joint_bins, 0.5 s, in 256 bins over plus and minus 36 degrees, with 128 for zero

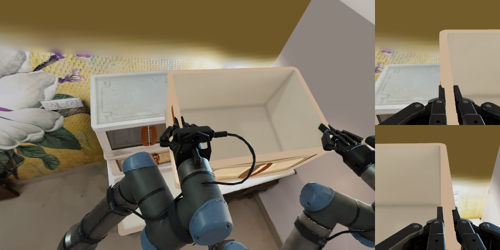R joints -118 -66 -68 -66 123 -13, 309 -542 863, 95 10 -29, 11 -99 1, 12. L joints -155 -110 -20 -94 155 -43, 326 -67 869, 95 9 -30, 10 -99 2, 12. Camera -12 3 1342, 56 -16 -81, -9 -99 13

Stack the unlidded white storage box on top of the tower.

204 105 144 141 65 149 1 170 128 127 162 102 167 1
